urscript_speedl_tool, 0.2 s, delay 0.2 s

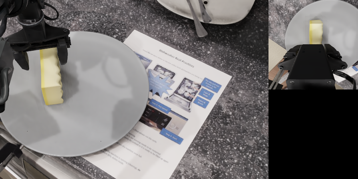R -151 503 396, 0 100 -3, 98 1 20, 51. Camera 579, 0 83 55, 100 0 0

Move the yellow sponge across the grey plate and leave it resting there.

speedl(in_tool([0.009, -0.001, 0.012, 0.01, 0.01, -0.03]), a=5)
rq_move(0)
